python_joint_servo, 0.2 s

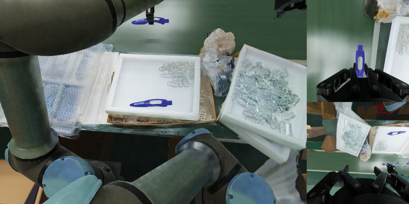R joints 45 -128 110 -95 -71 -41, 371 -286 441, 48 -2 -88, 0 100 -2, 88. L joints 68 -60 82 -114 -90 -116, 679 88 131, 1 -1 -100, -100 -8 -1, 30. Camera -10 -23 761, 42 9 -90, 10 -99 -5
right.servo_j([0.782, -2.225, 1.919, -1.661, -1.240, -0.717])
right.gripper.move(0.088)
left.servo_j([1.179, -1.039, 1.432, -1.981, -1.569, -2.030])
left.gripper.move(0.030)

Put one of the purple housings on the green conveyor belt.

left.servo_j([1.213, -0.862, 1.245, -1.969, -1.569, -1.996])
left.gripper.move(0.000)
